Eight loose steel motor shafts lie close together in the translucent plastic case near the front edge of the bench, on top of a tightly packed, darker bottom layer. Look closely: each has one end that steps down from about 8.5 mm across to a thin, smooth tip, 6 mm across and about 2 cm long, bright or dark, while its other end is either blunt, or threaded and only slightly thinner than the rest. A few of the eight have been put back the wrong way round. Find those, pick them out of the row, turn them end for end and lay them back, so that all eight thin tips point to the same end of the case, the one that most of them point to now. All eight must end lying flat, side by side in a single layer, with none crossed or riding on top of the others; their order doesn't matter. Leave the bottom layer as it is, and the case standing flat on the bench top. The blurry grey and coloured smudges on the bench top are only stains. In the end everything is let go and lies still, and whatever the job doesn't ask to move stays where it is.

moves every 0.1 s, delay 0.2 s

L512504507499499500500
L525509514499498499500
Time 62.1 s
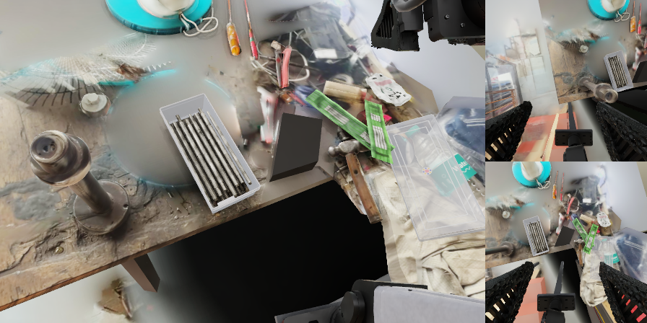C561 R556562327492588548598499518094 L421566300490590543598502519094

L535513521498497499500
L523511516499495499500
L519510517499492500500
L520512518499491500500
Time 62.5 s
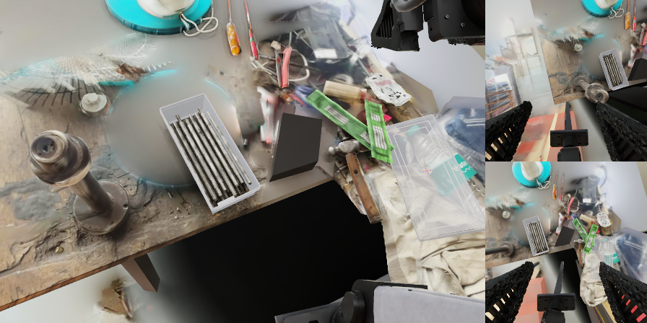C561 R556562327492588548598499518094 L432568304493591541599501516094

L530515522498492500500
L521512517498493500500
L519512517499491500500
L521512517500491500500
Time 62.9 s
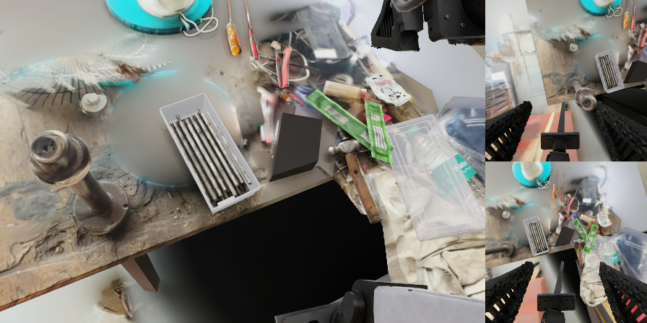C561 R556562327492588548598499518094 L441572310492592539598501519094

L529515521499492500500
L521512517499493500500
L520513518499492500500
L522511519501492500500
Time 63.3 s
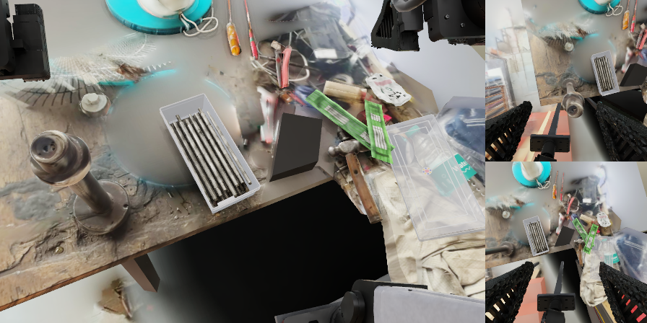C561 R556562327492588548598499518094 L448576314491593537597501523094

L530511522501493501500
L523507518501494500500
L521507519502493500500
L522507520502493500500
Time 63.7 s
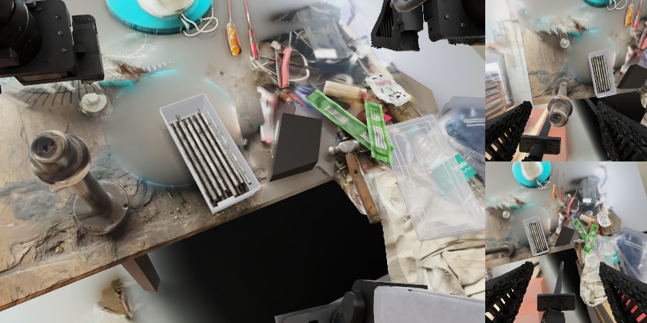C561 R556562327492588548598499518094 L457582319490594533596501527094

L528511524502493500500
L523508519501495500500
L522511518501494501500
L523511518501494501500
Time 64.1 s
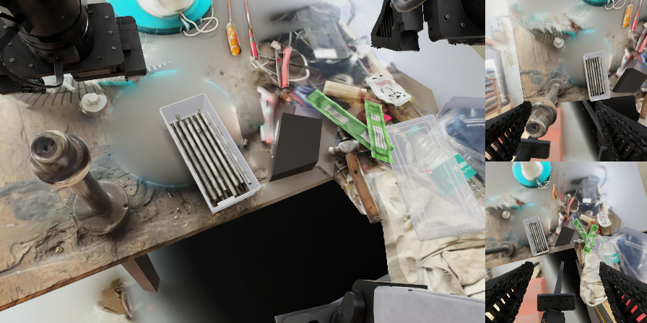C561 R556562327492588548598499518094 L467588325489595531595501531094

L530515522501494501500
L522512517501495500500
L520514516500494500500
L521515517501494500500
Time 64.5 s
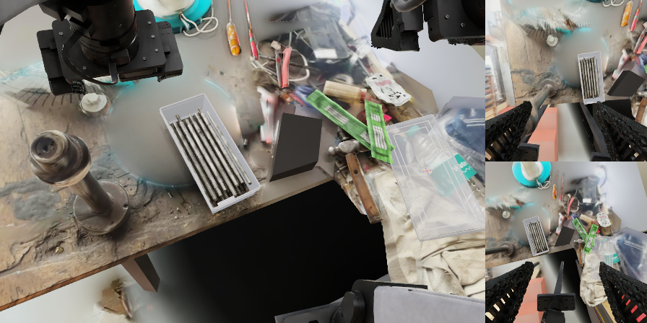C561 R556562327492588548598499518094 L474593329489595529594501533094

L528519520500494500500
L522517514500496501500
L520519514500496501500
L519520514500495501500
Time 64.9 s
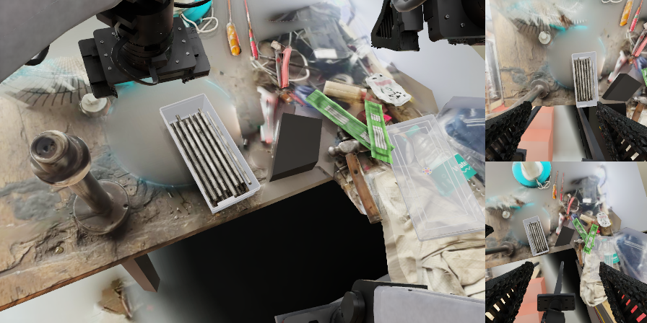C561 R556562327492588548598499518094 L483600334489596527593501537094

L524525518500494501500
L519521514500496501500
L517524511499496501500
L516525511500495501500
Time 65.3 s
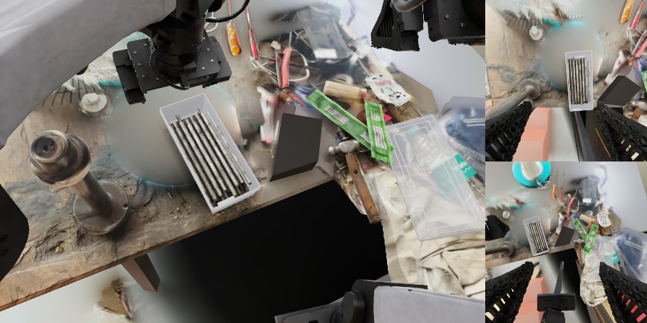C561 R556562327492588548598499518094 L490608338488596525591501540094

L521531514500495500500
L517526510499496501500
L514529509499496501500
L512529508499496500500
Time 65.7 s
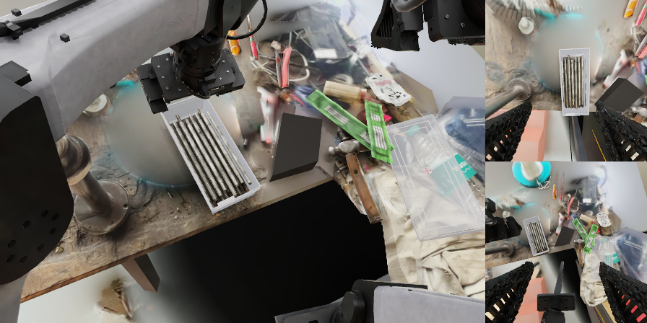C561 R556562327492588548598499518094 L494616341488596524590501543094

L512532508499496500500
L511530506499497500500
L510527504499497500500
L507522502499497500500
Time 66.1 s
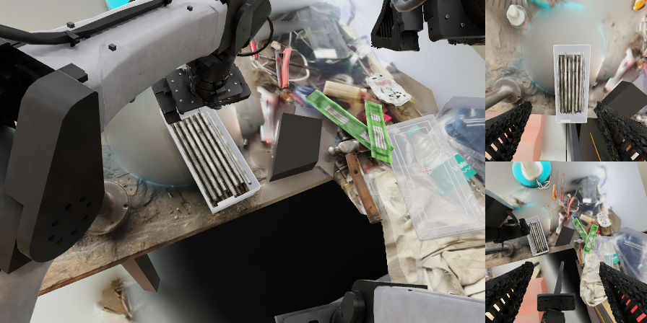C561 R556562327492588548598499518094 L498627344487597521588502547094

L505522500498497500500
L504522497497497501500
L503522496496498501500
L502518494496498501500
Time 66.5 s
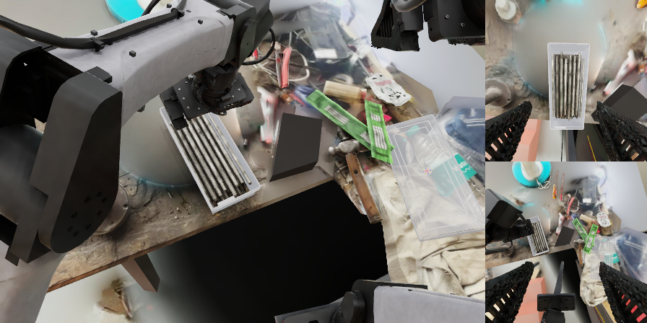C561 R556562327492588548598499518094 L499630345488597523587500549094

L501517494496499501500
L501516493497499501500
L501519492496500501500
L500518491496500502500
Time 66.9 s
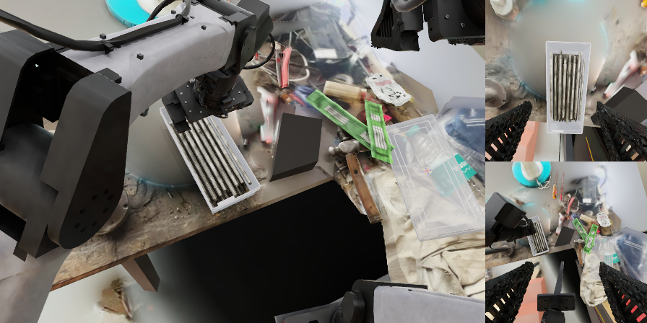C561 R556562327492588548598499518094 L500633346488597523586499551094

L500516492496500502500
L500516492496500502500
L500516491495500502500
L499515491495500502500
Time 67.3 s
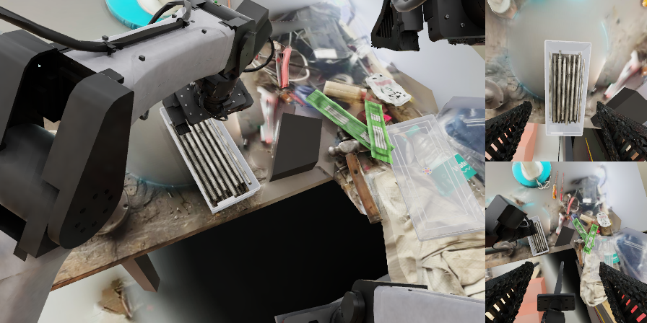C561 R556562327492588548598499518094 L500634346488597523586499551094

L500514491495500502500
L500513491496500502500
L500513491496500502500
L499513491495500502500
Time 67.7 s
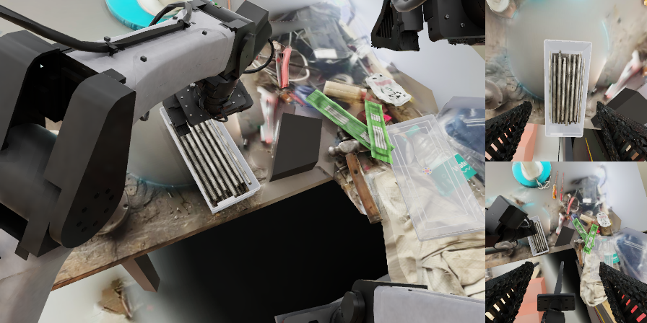C561 R556562327492588548598499518094 L500635346488597523586499551094

L499512491495501502500
L499511491495501502500
L500511491496501502500
L499512491495500502500
L499511491495500502500
L499511491495501502500
L500511492496501502500
L500511492496501502500
L499511491496500502500
L499511491495500502500
L499511491495501502500
L499511491495501502500
L500511492496501502500
L500511492496500502500
L499511491495500502500
L499511491495500502500
L499511491495501502500
L500511492496501502500
L500511492496501502500
L498511496493501499460
L495512501491501496460
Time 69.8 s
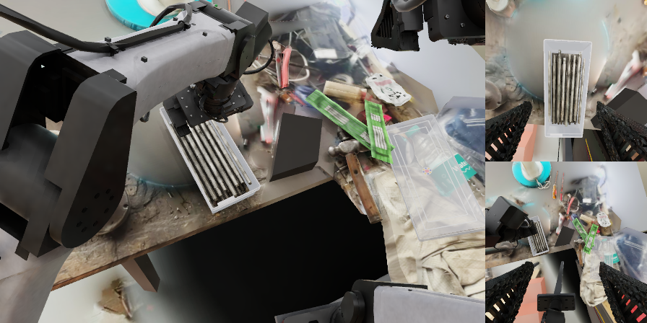C561 R556562327492588548598499518094 L500635346488597523586499551094

L493516505488501492460
L488519506486502489460
L485524505485503488465
L488528504485504487484
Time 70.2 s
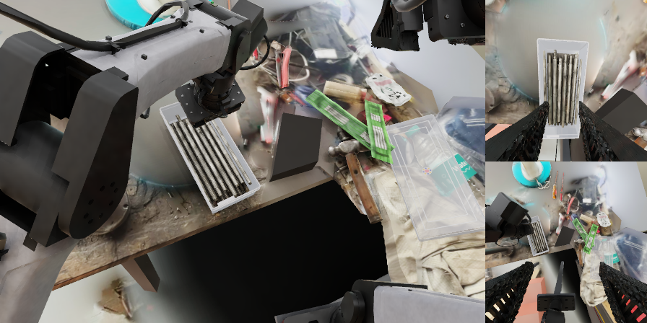C561 R556562327492588548598499518094 L500638350495598520585494552026

L495531497487505490500
L499531490488505493500
L501527487490505495500
L501523488492504496500
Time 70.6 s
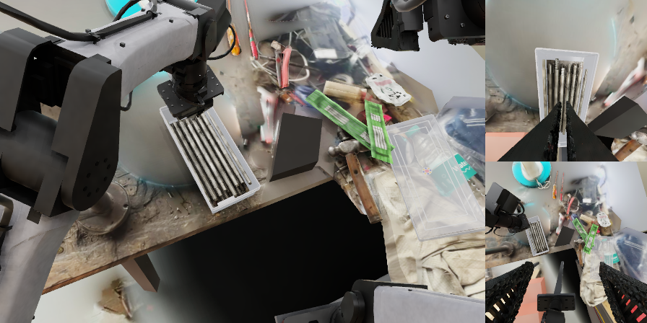C561 R556562327492588548598499518094 L495645354504599511585490553010

L501523488493504498500
L499523489493503499500
L498524490494502499500
L498522489494502499500
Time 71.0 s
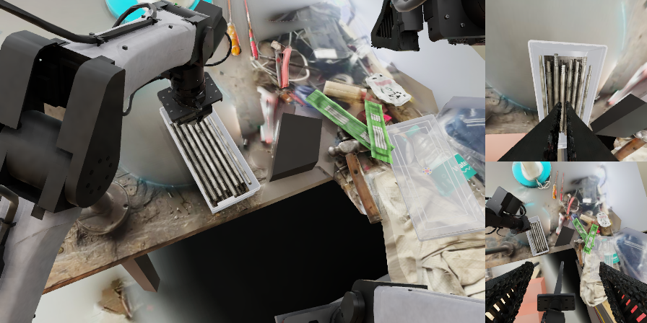C561 R556562327492588548598499518094 L496648352507599509586490551010

L498521489494502499500
L498520491495502499500
L498519491495502499500
L497519490494501500500
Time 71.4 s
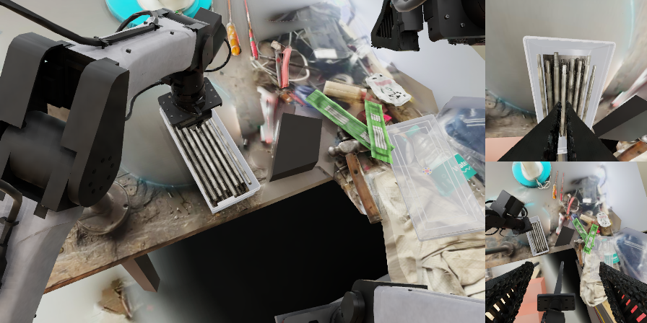C561 R556562327492588548598499518094 L496651352507599508586490550010

L497517490494501500500
L497516490494501500500
L497513490495501499500
L497513490495501499500
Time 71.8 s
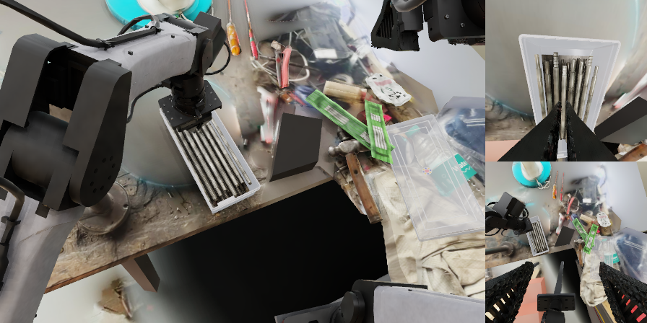C561 R556562327492588548598499518094 L496653352507599508586490550010

L497512490494501499500
L498509492495501499500
L498508492495501499500
L498508493495501499500
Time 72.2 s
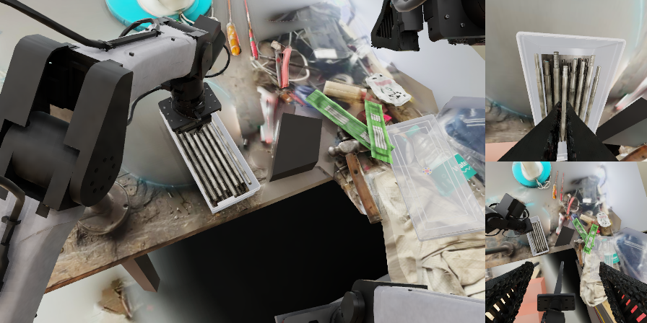C561 R556562327492588548598499518094 L496654352507599508586490550010

L498508493495501499500
L498508493495501499500
L498508493495501499500
L498508493495501499500
L498507493496501500500
L498504494497501500500
L499500495
L500499496
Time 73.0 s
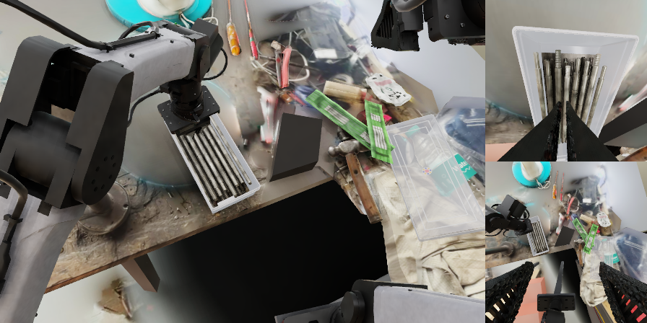C561 R556562327492588548598499518094 L495656351508600506586490550010

L499500496
L499500496
L499500496
L499499496
L499499496
L499500496
L499499496
L499499496
L499500496
L499499496
L499500496
L498502494
L497504493
L497506492
L497506493
L499504497
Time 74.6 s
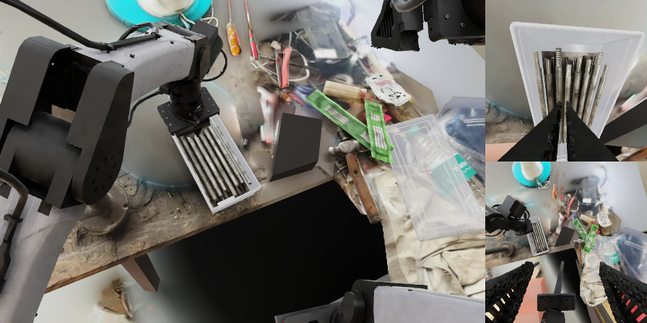C561 R556562327492588548598499518094 L495657350508600504586491550010

hold
L500500501
hold
hold
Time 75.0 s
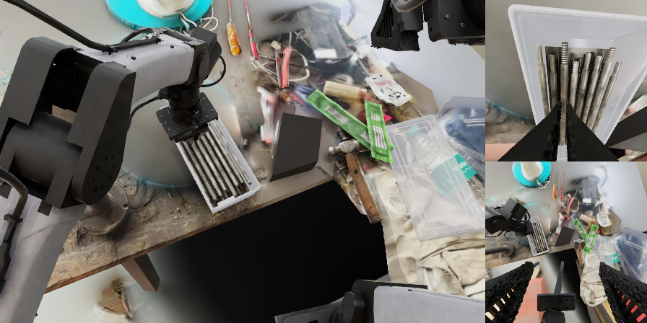C561 R556562327492588548598499518094 L495659348507600503586492550010

hold
hold
L500498501
L501496502
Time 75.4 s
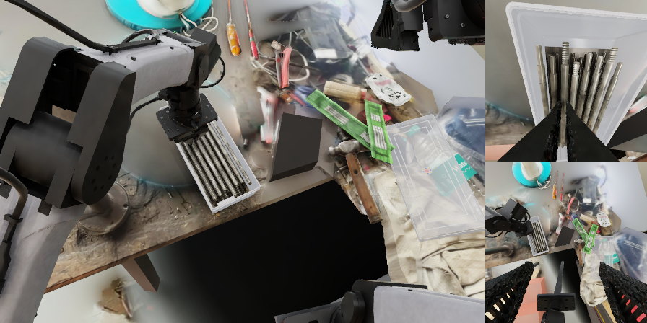C561 R556562327492588548598499518094 L494660348507600503586492550010

L501495503
L501495502
L501495502
L501495502
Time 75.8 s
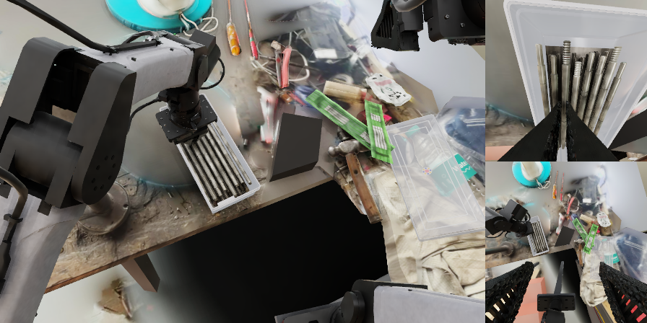C561 R556562327492588548598499518094 L494660348507600503586492550010

L501495502
L501495502
L501495502
L501495502
L501495502
L501495502
L501495501
L501495501
L501495501
L501495502
L501495501
L501495501
L501496501
L501495502
L501495502
L501497501
L501499501
L501501501
L500502501
L500503501
L500503500
L500503500
L500503499
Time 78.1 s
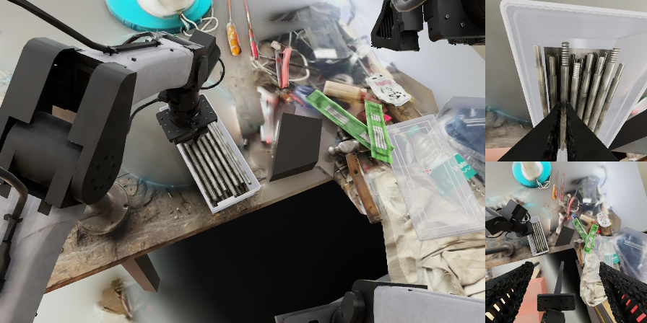C561 R556562327492588548598499518094 L495661349508600504586491550010

L500502500
L500503499
L500503499
L500503499
L500502499
L500502499
L500502499
L500502499
L500503499
L500502499
L500502499
L500503499
L499502499
L500502499
L500502499
L499503499
L499502499
L500502499
L500502499
L500502499
L500502499
L500502499
L500502499
L500503499
L500504499
L499504499
L500504499
L499504498
L499503499
L499503499
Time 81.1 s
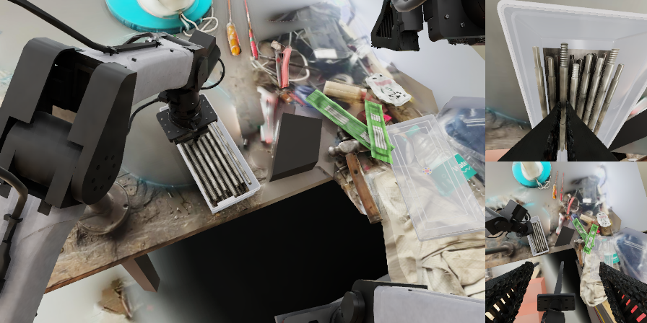C561 R556562327492588548598499518094 L495661349508600505586491550010

L500503499
L500503499
L500503499
L500503499
L500503499
L500503499
L499503499
L499503499
L499502499
L499502499
L500502499
L499503499
L499503499
L499502499
L499503499
L499502499
L499502499
L499502499
L499503499
L499502499
L500500500
L500498500
L500498500500500500491
L500498500500500500491
L500498500500500500494
L500498500500500500494
L500498500500500500494
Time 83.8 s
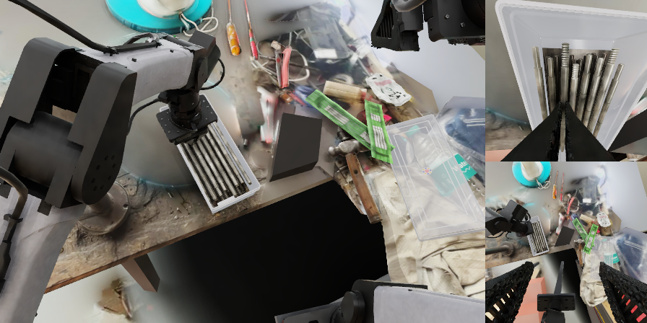C561 R556562327492588548598499518094 L495661349508600505586491550007

L501489503
L502480506502500499494
L502475506
L502471506
L503460507
L503451508
L510449497502503500494
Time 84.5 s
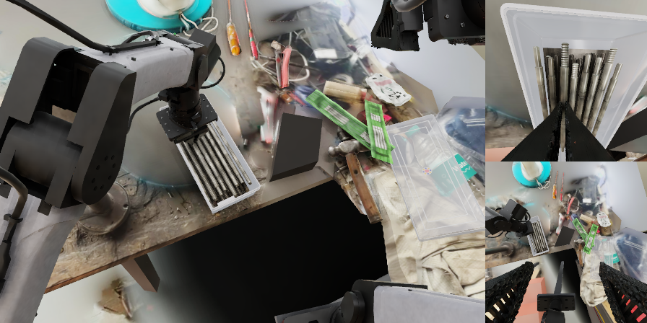C561 R556562327492588548598499518094 L495659349508600504586491550007

L516450484501506500494
L522455472501512502494
L529461463503518503494
L523471470502516503494
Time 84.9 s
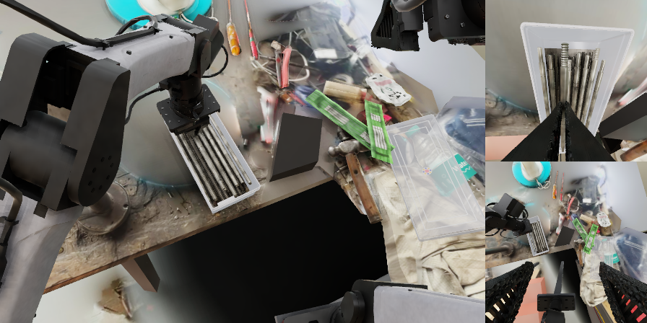C561 R556562327492588548598499518094 L496652348508600504587491548007

L519478471502518505494
L516481476503518505494
L509481479503515505494
L504482490504514505494
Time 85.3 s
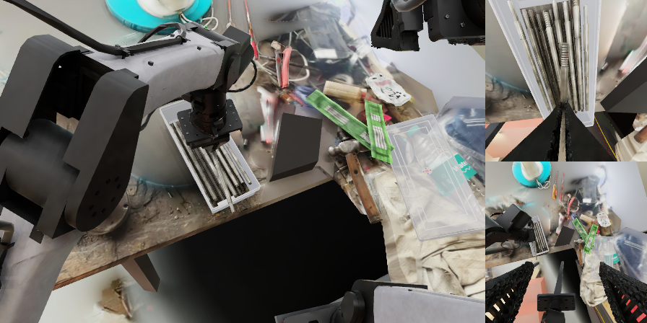C561 R556562327492588548598499518094 L505649335506600499595495530007

L501484498503514504494
L496487501502514505494
L495490500501515506494
L494490502502519506494
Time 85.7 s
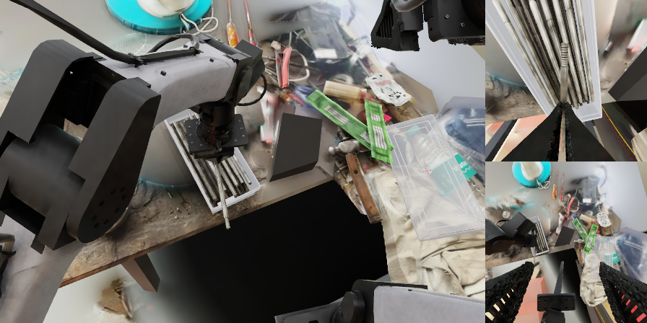C561 R556562327492588548598499518094 L508649331504600498598496519007

L493492504502523505494
L492493503501526505494
L491493504501528504494
L492494504501529504494
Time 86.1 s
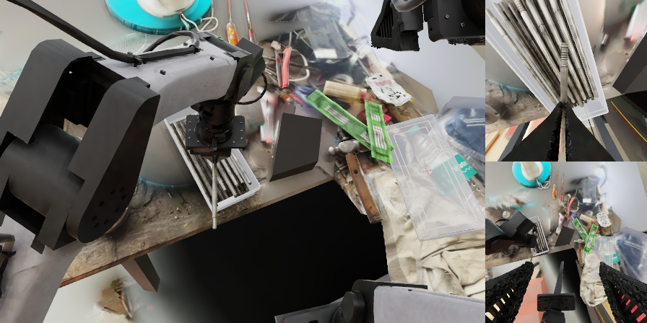C561 R556562327492588548598499518094 L507648331502600498600498501007

L490495504501529504494
L490495504502544504494
L491495504502559504494
L492495503502572504494
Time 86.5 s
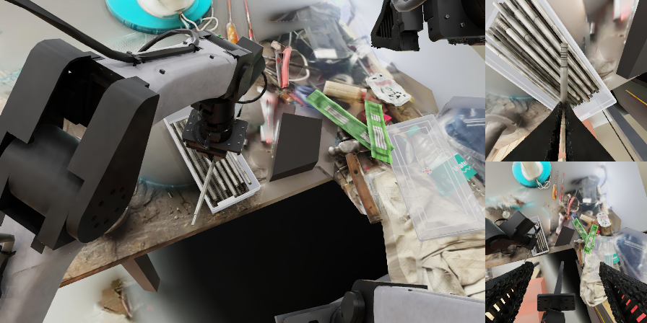C561 R556562327492588548598499518094 L507648331502600498595497469007

L493495503502579503494
L494495503502582503494
L494495503502584503494
L494495503502584503494
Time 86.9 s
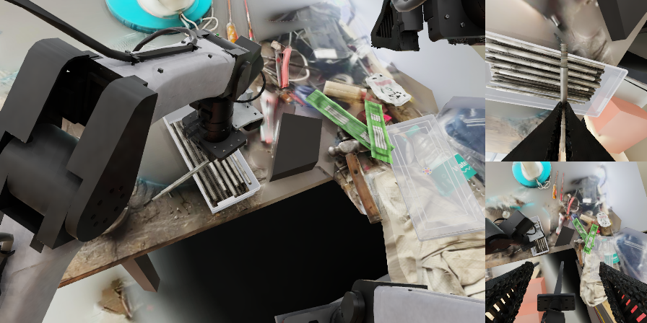C561 R556562327492588548598499518094 L506648331502600499560498420007

L494495503502585503494
L494495503502585503494
L494495502502585503494
L494498502502570503494
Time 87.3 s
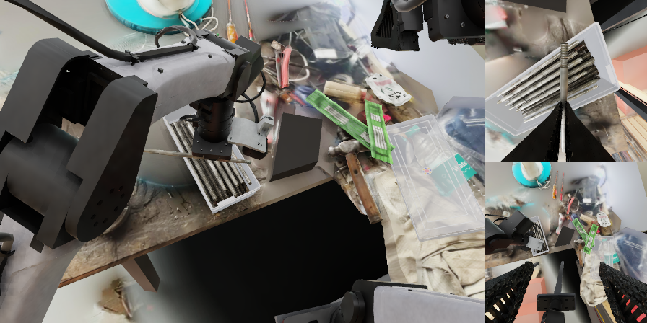C561 R556562327492588548598499518094 L505648330502600499484500401007

L494502502501554503494
L495505502501537503494
L495508502501525503494
L495511502501518503494
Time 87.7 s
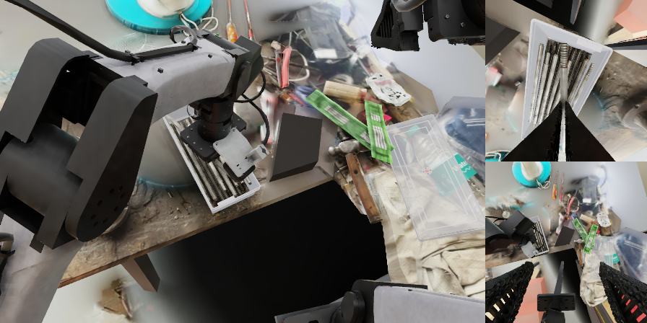C561 R556562327492588548598499518094 L504648330502600499424501435007

L494513501500513504494
L493514499499508504494
L493514499499505504494
L493511499500503504494
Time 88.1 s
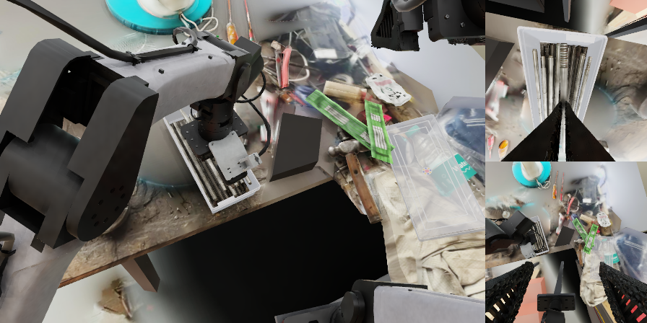C561 R556562327492588548598499518094 L505650331503600500415502447007

L493509499500501504494
L493508499500501504494
L493506500500500504494
L493506499499500504494
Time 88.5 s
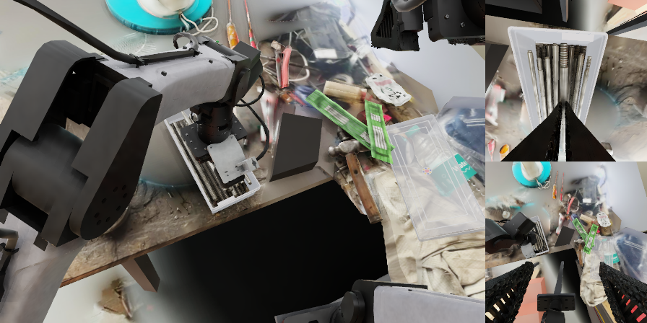C561 R556562327492588548598499518094 L505651331503600500415502448007

L493506499499500504494
L493506499499500504494
L493506499499500504494
L493506499499500504494
L493506499499500504494
L494504499499500503494
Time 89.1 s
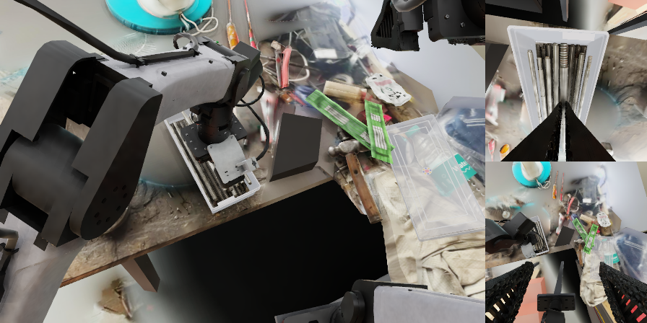C561 R556562327492588548598499518094 L505651331503600500414502448007

L496501499
L497499500
L498498500
L498498499
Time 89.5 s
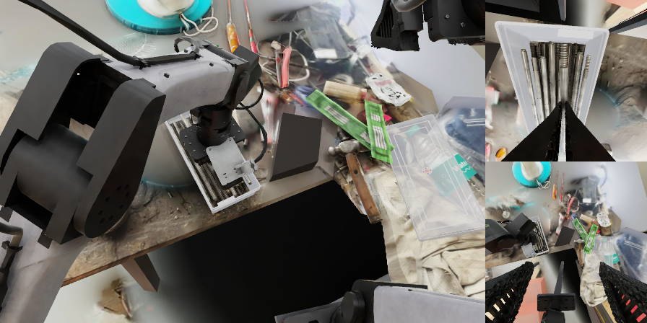C561 R556562327492588548598499518094 L504653331501600500414501448007

L498498499
L498498499
L498498499
L498498499
L498498499
L498498499
L499498499
L499498499
L499498499
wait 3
L499504498500501501494
L499509496
L499510496
L499513496
L502513500
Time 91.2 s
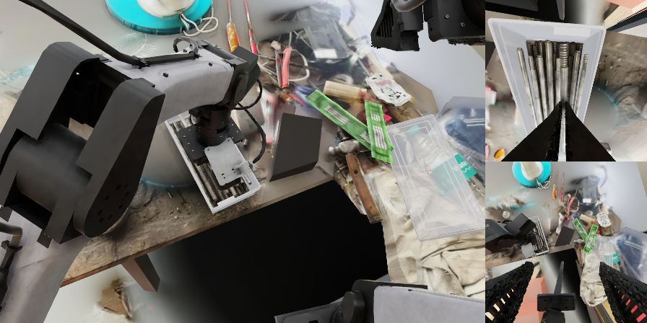C561 R556562327492588548598499518094 L502654330499600498414498449007

L503514501
L503513501
L502514501
L503514501
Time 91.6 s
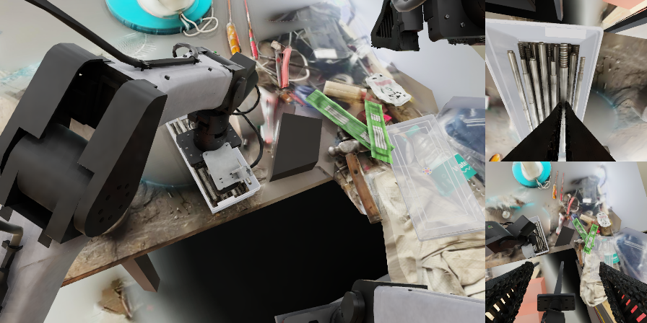C561 R556562327492588548598499518094 L502656329499600498414498449007

L503512501
L502511501
L502511501
L503509501501501499514
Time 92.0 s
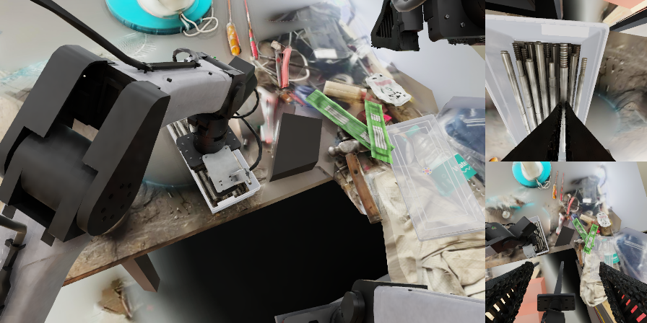C561 R556562327492588548598499518094 L502658329499600498414498449007

L502509501
L502508500
L502508500501501499491
L502507500501501499490
